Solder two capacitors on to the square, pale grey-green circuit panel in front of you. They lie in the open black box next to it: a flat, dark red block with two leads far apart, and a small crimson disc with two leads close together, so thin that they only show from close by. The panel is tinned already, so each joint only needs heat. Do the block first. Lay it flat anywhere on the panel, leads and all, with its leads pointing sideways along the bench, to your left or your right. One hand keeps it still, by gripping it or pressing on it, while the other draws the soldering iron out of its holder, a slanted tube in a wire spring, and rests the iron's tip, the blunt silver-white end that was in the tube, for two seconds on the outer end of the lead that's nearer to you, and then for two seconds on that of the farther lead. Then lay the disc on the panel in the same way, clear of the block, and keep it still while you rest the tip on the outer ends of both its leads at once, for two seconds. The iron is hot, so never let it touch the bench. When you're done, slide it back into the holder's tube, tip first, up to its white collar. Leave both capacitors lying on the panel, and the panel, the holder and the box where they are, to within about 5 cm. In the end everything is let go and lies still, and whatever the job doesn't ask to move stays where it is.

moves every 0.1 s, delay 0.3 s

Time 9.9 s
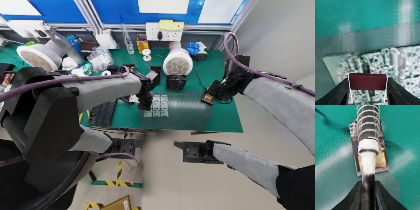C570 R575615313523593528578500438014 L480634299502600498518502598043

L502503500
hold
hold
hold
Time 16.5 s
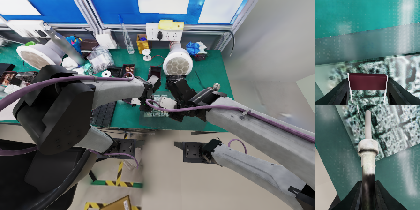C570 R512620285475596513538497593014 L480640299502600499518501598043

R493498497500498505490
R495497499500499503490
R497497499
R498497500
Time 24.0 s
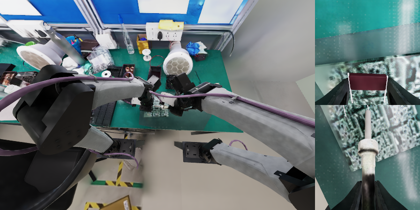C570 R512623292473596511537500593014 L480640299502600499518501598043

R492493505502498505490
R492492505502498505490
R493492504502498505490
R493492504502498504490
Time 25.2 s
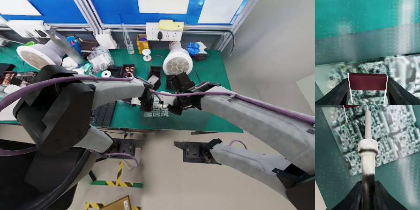C570 R510623293470595511535501594014 L480640299502600499518501598043

hold
hold
hold
R501502500
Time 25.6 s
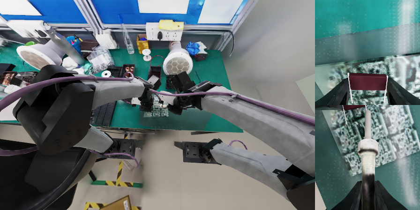C570 R510622293469595511535500594014 L480640299502600499518501598043

R502502500
R502503500
R502504500
R502505500
R502507499
R502508499
R503509498
R503510497
R504510496
R504510495
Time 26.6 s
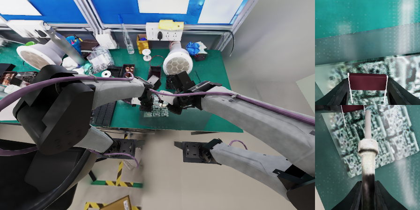C570 R510622294469594513535499594014 L480640299502600499518501598043

R504510495497500499490
R505513494497500498490
R504514495497500499490
R503511496
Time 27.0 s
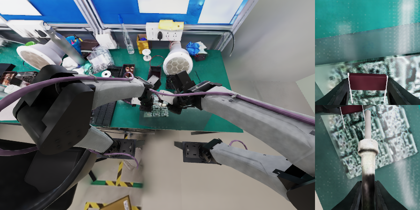C570 R509622295468594513535498594014 L480640299502600499518501598043

R501508498
R500505499
R500505498
R501505497
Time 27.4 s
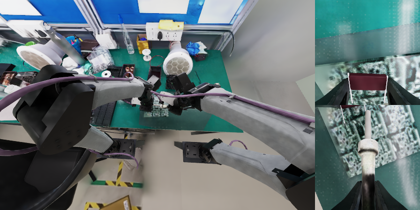C570 R510624294469594512536499593014 L480640299502600499518501598043

R501505497
R501505497
R501504498
R500502499
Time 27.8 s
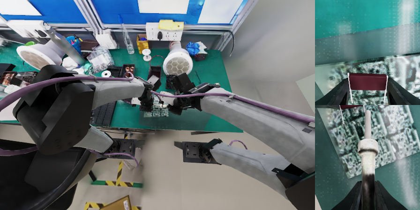C570 R510624294469594512535499594014 L480640299502600499518501598043

R500502498
R501501498
R501501498
R501501498
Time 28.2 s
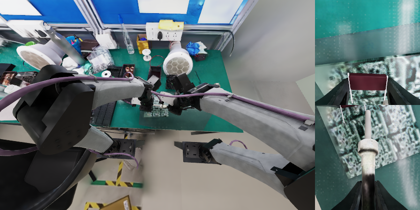C570 R510625294469594512535500594014 L480640299502600499518501598043

R501501498
R501501498
R501501498
R501501498
R501501498
R501501498
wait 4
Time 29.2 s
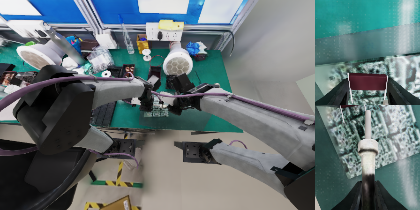C570 R510625294469594512535500594014 L480640299502600499518501598043

hold
hold
hold
hold
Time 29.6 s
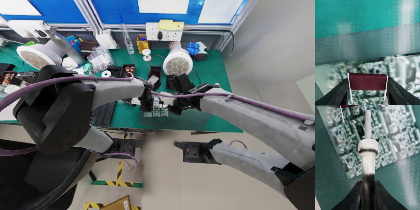C570 R510625294469594512535500594014 L480640299502600499518501598043

hold
hold
hold
hold
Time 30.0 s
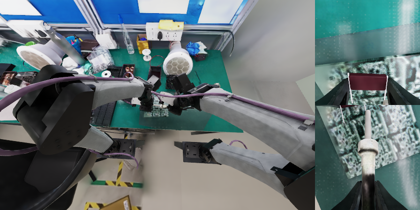C570 R510625294469594512535500594014 L480640299502600499518501598043

hold
hold
hold
hold
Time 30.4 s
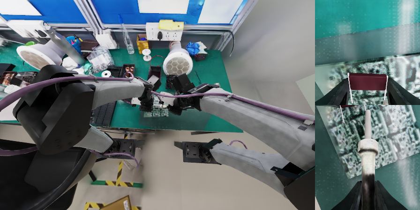C570 R510625294469594512535500594014 L480640299502600499518501598043

hold
hold
hold
hold
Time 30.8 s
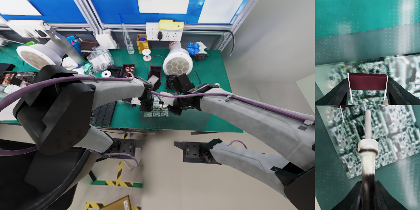C570 R510625294469594512535500594014 L480640299502600499518501598043

R500496500
R500491500
R502487502
R504483505500499499490
R510480515500496499490 L500500500500500500517
R515477527501494499490 L500500500500500500517
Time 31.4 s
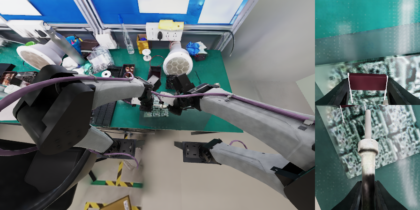C570 R510625294469594512535500594014 L480640299502600499518501598043

R517476537503492500490 L500500500500500500515
R517477539504490500490 L501500504
R510482526503491501490 L501485504
R502487515503493502490 L501470504
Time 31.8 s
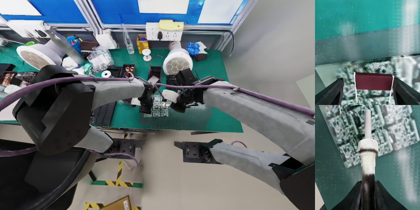C570 R516621298472596508533502594014 L480640297502600496518503598057

R497490507503495502490 L502456506
R495491507503497502490 L502455506
R495491510504498502490 L500449507503503499500
R494490511504499503490 L495449504502507500500
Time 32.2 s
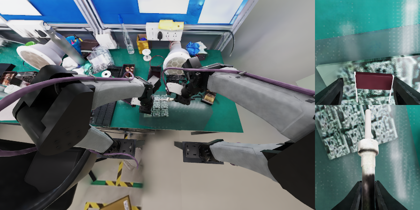C570 R520619303473596505528503596014 L480638297501600496518504598057

R494491511504500503490 L491458507501515501474
R496494508503500502490 L487467510502521500474
R498498505 L484478511502526501485
R499499504 L485482512502529501500
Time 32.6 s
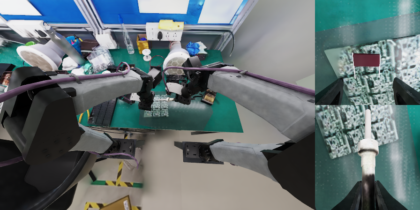C570 R520618304472596506526502597014 L481629299502600498522502598052

R499499503 L488482515503531500500
R499499502 L489482518504532499500
L488483518504532499500
L488485518503532500500
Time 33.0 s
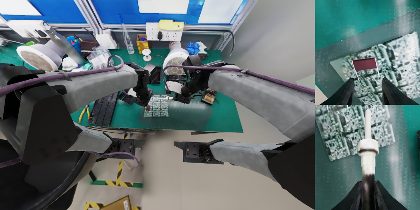C570 R519617304471595507526501597014 L477626302502600496546503589032

L489485518503532500500
L490486519503532500500
L489486518503532500500
L489486518504532500500
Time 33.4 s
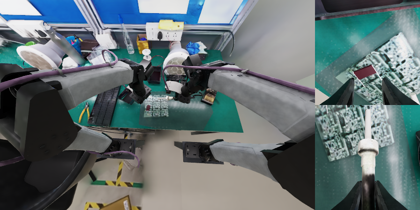C570 R519617305470595507526501597014 L473625305502600496567501575032

L489486518504532500500
L489486519504532500500
L490486520504532500500
L490486521504532500500
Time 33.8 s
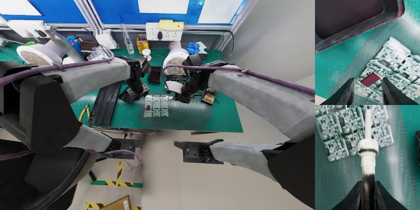C570 R519617305470595507526500597014 L470625309502600496585500552032

L490486520504532500500
L489486520504532500500
L489486519504532500500
L489486520504532500500
